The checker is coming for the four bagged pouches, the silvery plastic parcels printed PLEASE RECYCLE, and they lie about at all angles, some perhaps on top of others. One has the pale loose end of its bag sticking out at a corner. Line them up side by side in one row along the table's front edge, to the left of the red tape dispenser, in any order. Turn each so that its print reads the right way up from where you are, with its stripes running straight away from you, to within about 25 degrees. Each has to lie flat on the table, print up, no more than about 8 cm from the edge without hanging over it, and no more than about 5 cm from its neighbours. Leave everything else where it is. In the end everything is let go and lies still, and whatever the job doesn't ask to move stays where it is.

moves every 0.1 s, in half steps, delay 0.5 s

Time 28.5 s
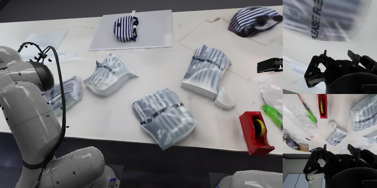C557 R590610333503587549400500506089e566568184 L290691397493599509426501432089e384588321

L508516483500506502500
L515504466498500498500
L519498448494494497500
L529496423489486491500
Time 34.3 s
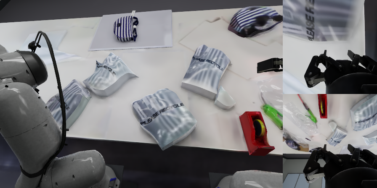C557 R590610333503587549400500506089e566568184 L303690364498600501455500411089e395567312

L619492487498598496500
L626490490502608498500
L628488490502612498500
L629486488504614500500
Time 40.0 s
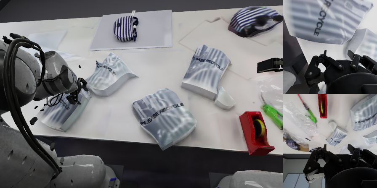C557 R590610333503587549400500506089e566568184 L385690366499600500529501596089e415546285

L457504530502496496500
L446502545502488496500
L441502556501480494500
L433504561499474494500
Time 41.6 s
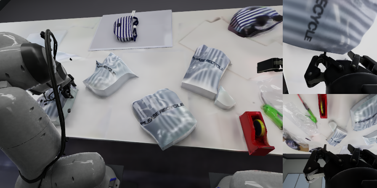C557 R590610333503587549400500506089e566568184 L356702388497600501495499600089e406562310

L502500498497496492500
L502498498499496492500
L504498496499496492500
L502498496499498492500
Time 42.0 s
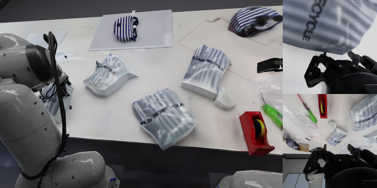C557 R590610333503587549400500506089e566568184 L348703392497600501485499599089e403566314

L502500496
hold
hold
hold
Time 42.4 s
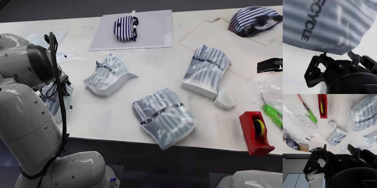C557 R590610333503587549400500506089e566568184 L348703392497600500484499599089e403567314

hold
hold
hold
hold
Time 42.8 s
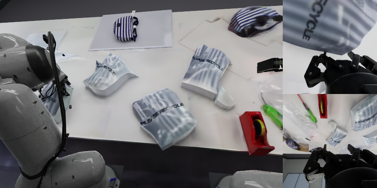C557 R590610333503587549400500506089e566568184 L347703392500600500482500598089e402567314

hold
hold
R490504503 L510496501
R482508506498498500500 L518494504
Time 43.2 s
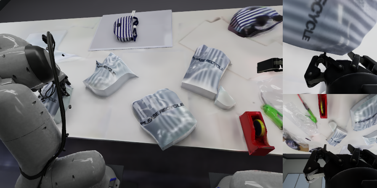C557 R590610333503587549400500506089e566568184 L348703392501600500483500599089e402567314

R465516511498496498500 L518472502
R449522517498494498500 L514448501
R428530525496492498500 L510412499
R413536532496492500500 L508380497
R409538535496492500500 L507374493
R411540535496492500500 L507382491
R409542537496492500500 L511414493497502506500
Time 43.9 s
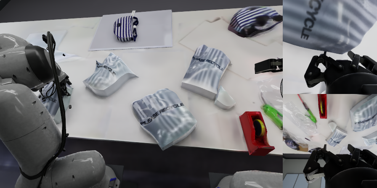C557 R588611334503588548400501504089e567568184 L349703392501600500484500599089e402566314

R403542537496490500500 L516442496497506506500
R382552545494488501500 L520470504497512506493
R364560551494484499500 L525484512497518506493
R345568557492482499500 L530490519496524504490
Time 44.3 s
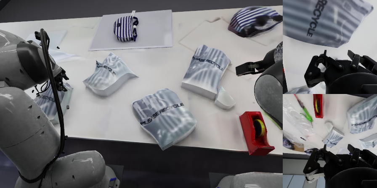C557 R576616337502589546400503499089e569565187 L350689394503600501485499599089e403562309

R333572564490482499500 L530492523496528504500
R328572569488482501500 L529492527496530504490
R324572573488480501500 L525494530497530506495
R322574575486480501500 L525498532497530506491
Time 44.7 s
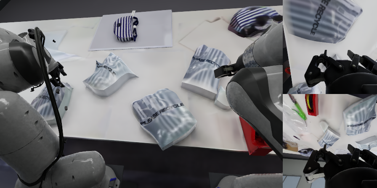C557 R561622341500590544400504491089e571559194 L352681395502600501489499599084e405558305

R320576575486480501500 L523500532497530506500
R318576576486480501500 L523500534497532506492
R321576577488480501500 L523500534499532506495
R323576581490480501500 L523500534499532506492
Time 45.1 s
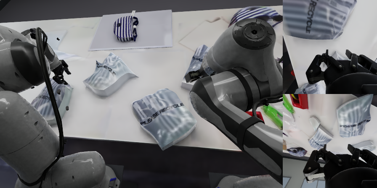C557 R538633348498591541402507480089e570549209 L357680398503600501502499600074e406558306

R325578583490480503500 L523500534496532504495
R323578585490480503500 L523500534497532506492
R321578585490480505500 L523500534497532506495
R319578586490480505500 L523500534499530506492
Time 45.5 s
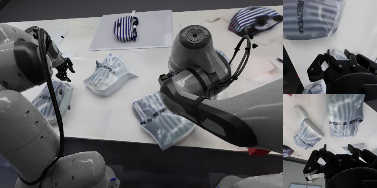C557 R512644355495594535406506468089e565542233 L362680403502600501517499598064e407559307

R317580582488482503500 L523500534499530506495
R317582578488482501500 L524500536499532506492
R321582577488482499500 L522500536497532506495
R332576576490482499500 L521500534497530506493
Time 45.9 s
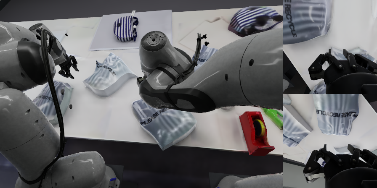C557 R488654363492595530411506456089e559543260 L366680408503600501533498595055e407560309

R346572573492484497500 L519500532497528506500
R370562567494484497500 L515500529499524506495
R389552561496486496500 L510500525499520506500
R417538552498488496500 L506500520499516506500
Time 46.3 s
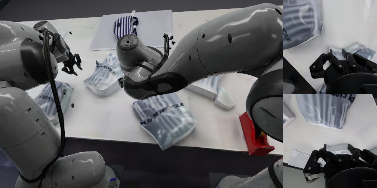C557 R462665371486596525417502445089e552554285 L371680412503600501547498588045e407562311

R438526546500490496500 L503500514499512506500
R465512535502494496500 L499500510497508506500
R482504526502496496500 L497500506497506506500
R496498518502498496500 L496500504497504508500
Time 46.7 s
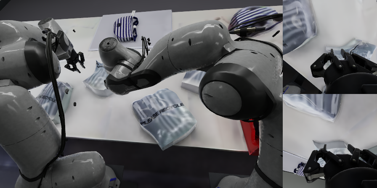C557 R440676378483597519422499438089e541570300 L375680417503600501558498582038e408564313

R501496514501498494500 L496500504499502508500
R503496510501498494500 L496500504499502506500
R503496508501498494500 L498500504
R501498506 L496500502
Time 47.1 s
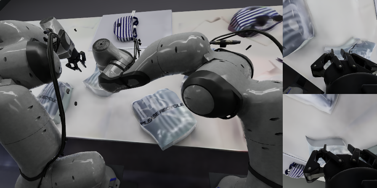C557 R430680382482597517424497435089e535581305 L376680418503600500562498579037e408565314

R500500504
hold
hold
hold
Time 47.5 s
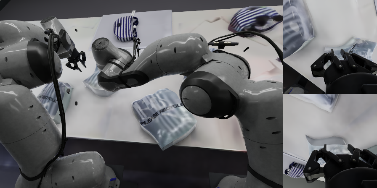C557 R430680384482597517424498435089e534582305 L376680418502600500563499577037e408565314

hold
hold
hold
R500514500 L500514500
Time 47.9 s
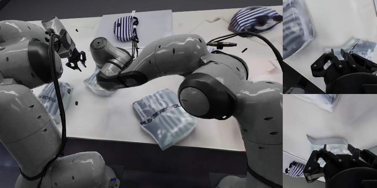C557 R430680384484597517425499434089e533583305 L376680419501600500564500577037e408565314

R500528500 L500528500
R500552500 L500554502
R498570502 L500574504
R492578503 L499588508
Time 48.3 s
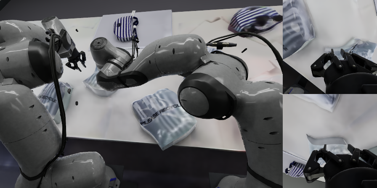C557 R430680384484597517425499434089e533583305 L376680419500600500563500578037e408565315

R488580505503500506500 L499594510
R487574507505500508500 L499590512
R485568507505502508500 L501582512506500501500
R477546514505502508500 L511558507506500501500
R470528521505504508500 L518536500506500499500
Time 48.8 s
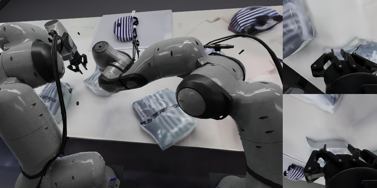C557 R431687384486598516425500434089e532586306 L376687417501600497563502578037e408568317

R462510528505504510500 L526516494508500499500e493490491
R459502532507504509500 L529504485508500499500
R461500534507504509500 L532498477506500499500
R461500534505502508500 L533494467506500497500
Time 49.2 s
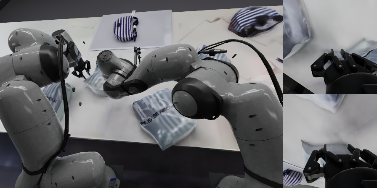C557 R431699384486598516426501433089e530591308 L375700417500600497563503578037e407573321

R469498515505498508500 L524484454506496497500
R476494498503494506500 L518478438506494497500
R477492474503488506500 L513478408504488498500
R478492454503482506500 L509480385502484496500
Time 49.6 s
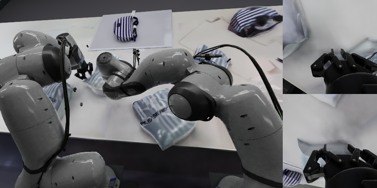C557 R428701387484597518426500433089e528596309 L378704417499600497563503578037e407575322

R476492434498478504500 L509484367502482496500
R478488422496476502500 L513488358502480496500
R480484420494474501500 L514488356504480496500
R484484417494474499500 L516490356504478496500
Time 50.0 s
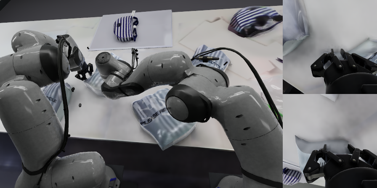C557 R426701388484597519426501433089e526598308 L378704414499600499560502580037e407572320

R488484415492474497500 L517492358503478494500
R488482413491474495500 L521492359503478494500
R488482413491474495500 L523492361503476494500
R488482413491474495500 L523490363504476496500
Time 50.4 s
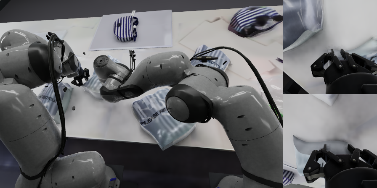C557 R424702381484597516433501426089e526596308 L374703401498600498552503585037e407565314

R485482411491474495500 L523490363506476495500
R485484411491474495500 L523490365506476495500
R483484411493474495500 L523490365506476495500
R481484411493474495500 L523490367506476495500
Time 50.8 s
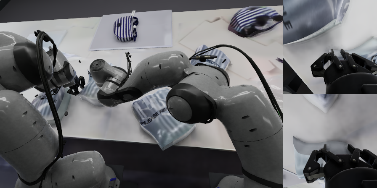C557 R423703371487599511442501418089e526594306 L371703384498600498542503591037e407559306

R481484411494474497500 L524490369506476495500
R479482412494474497500 L524490371506476497500
R482484417496474496500 L524490377506476497500
R482484421496476496500 L525492383506478497500
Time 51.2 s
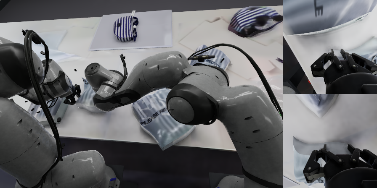C557 R422703361491599506452501412089e525592305 L369703368498600497531503595037e407553299

R486484435498480498500 L525494405506482497500
R487486445498484500500 L527494425506486499500
R490486461498488502500 L527494451506492499500
R493486471498492504500 L529494469506496499500
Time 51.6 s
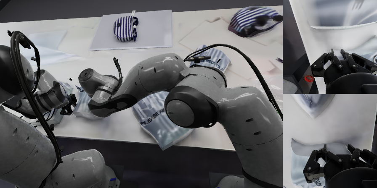C557 R420703350495600503464501407089e523590303 L367703351499600497519503598037e407549291

R494484476498494504500 L528494481506500499500
R494484478 L527494485506500499500
R494484478 L525494486
R494484478 L525494486
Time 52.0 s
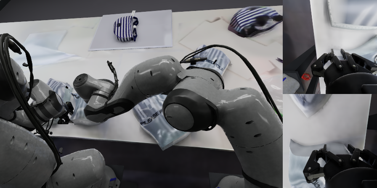C557 R419703343498600501472501404089e522590301 L366703339500600497509503600037e408547285

R492484481 L525494488
R492484483 L523494492
R491486485 L524494494
R491486487 L522494496
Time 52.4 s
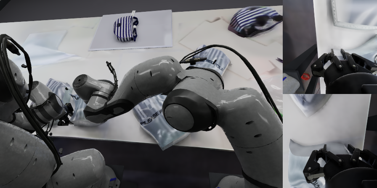C557 R419703343499600501473501404089e522589301 L367703337500600497508503600037e408546284

R491486487 L522494496
R504486484498498504500 L508496497
R518486482498498502500 L494498501
R530486479498500500500 L482496502
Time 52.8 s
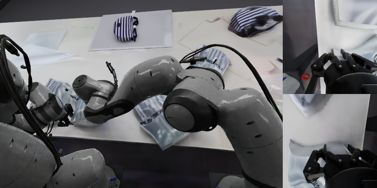C557 R419703342499600501474501403089e522589300 L367703336500600498508502600037e408546283

R542486480498500498500 L468496505
R539470486 L471478507
R533454489 L474460504
R525424492 L484428502
R523400490 L490398497
R527396487 L495386494
R529400487 L499386492
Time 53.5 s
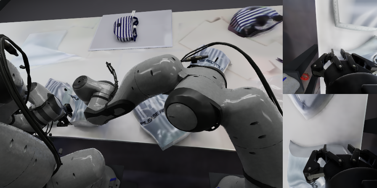C557 R421702340500600501475501403089e523586300 L365702336500600499507501600037e408546283

R547422491496498498500 L517406490502494500500
R564442494494494499500 L531426489500490500500
R595468503494490499500 L561454488500484500506
R617484509494486499500 L587474488500480500506
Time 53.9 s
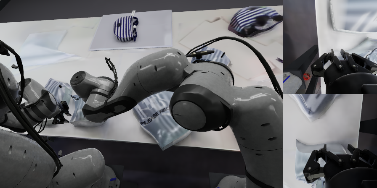C557 R422693341499600502475501403089e526581299 L363695338500600499508501600037e409544277

R650492516496480500500 L623488488498472502511
R671496520498476502500 L648492488498466502506
R685494521498472504500 L669492486498462502511
R693494520500472504500 L681490483498460502506
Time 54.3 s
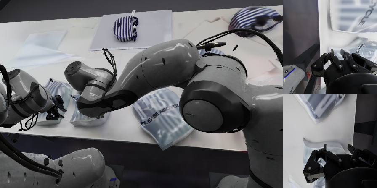C557 R425681341500600502478501403089e530574296 L365682339500600500505500600038e414541264

R690492516500472504500 L686490474500458502512
R684492513500472504500 L686490468500458502507
R676492511502474504500 L683490458502460502512
R668490512502474504500 L678490451502460502506
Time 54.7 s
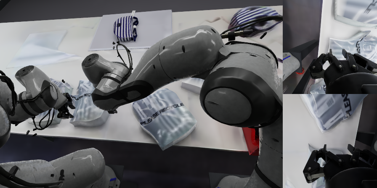C557 R444681346501600499489500401089e541566296 L381681339499600498491502600050e419540258

R664492512502474504500 L673492441502462504510e512516412
R660490515504474504500 L669492436500462504506e504516419
R660492517505474506500 L666492428500460504510
R663492519505474506500 L661494422500460502506
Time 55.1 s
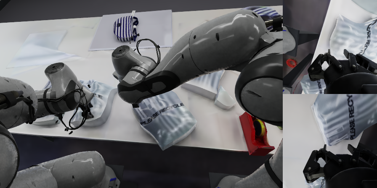C557 R471681352502600498505498400089e554557291 L409681338498600497471503596063e426541250

R655492519504476504500 L645494422502462502509
R647492520506478503500 L631496423502464502505
R624494516506482503500 L606496434502468502507
R608494514506484503500 L589496443500472502500
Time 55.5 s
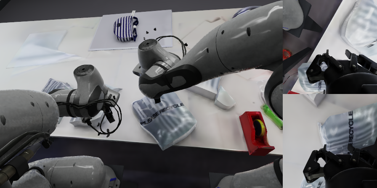C557 R495681357502600497520497402089e562551285 L437680331497600496454502589074e428542241

R581494508506488503500 L564494460500478500500
R561494506506492503500 L551492471500484498500
R536494501506498503500 L533494483498490498500
R520496498504500504500 L521494490498494498500
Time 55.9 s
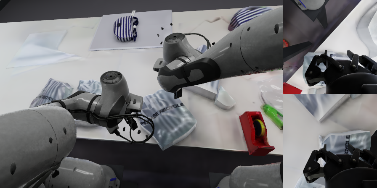C557 R518680361501600497534497406089e567548279 L459680320496600496438500579085e428544235

R512496497504502504500 L513494493
R510496497504504504500 L512496495
R510496499504504504500 L511496493
R510496499504504504500 L510496495
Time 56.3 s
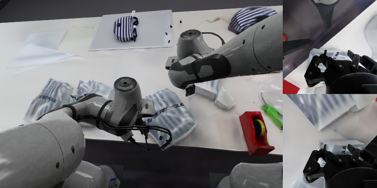C557 R530680363501600497541497409089e569546276 L469680314495600496431499572088e428545232

R510496499504504502500 L508496495
R506496497 L506498497
R502498498
hold
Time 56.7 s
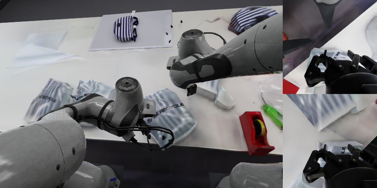C557 R531680363501600497543497410089e569546276 L470680314495600496430499571088e428545232

hold
R496500500 L496498502
R496502502 L496498502
L496498502
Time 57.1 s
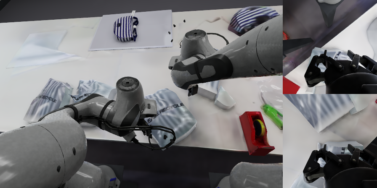C557 R532680363500600499541499409089e569546274 L471680313495600495429500571088e428545232

hold
hold
hold
hold
hold
